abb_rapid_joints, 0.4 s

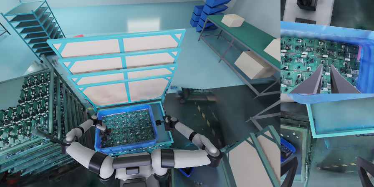R joints -74 91 -82 -130 0 29 -61, 314 -298 212, 3 -2 -100, 100 0 3, 89. L joints -78 57 -95 -85 -18 -65 -57, 261 250 144, -43 -7 -90, -16 99 0, 12. Camera -76 -41 1218, 61 -3 -79, -8 -100 -2
T_ROB_R: MoveAbsJ [-73.6,90.9,-82.1,-129.7,0.2,29.1,-61.3], vmax, fine, tool0;
T_ROB_R: g_MoveTo 89.3;
T_ROB_L: MoveAbsJ [-77.5,57.4,-95.2,-85.3,-18.1,-64.9,-56.6], vmax, fine, tool0;
T_ROB_L: g_MoveTo 11.9;

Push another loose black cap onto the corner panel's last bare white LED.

T_ROB_L: MoveAbsJ [-82.0,64.5,-90.4,-83.4,-25.0,-71.7,-52.5], vmax, fine, tool0;
T_ROB_L: g_MoveTo 11.3;
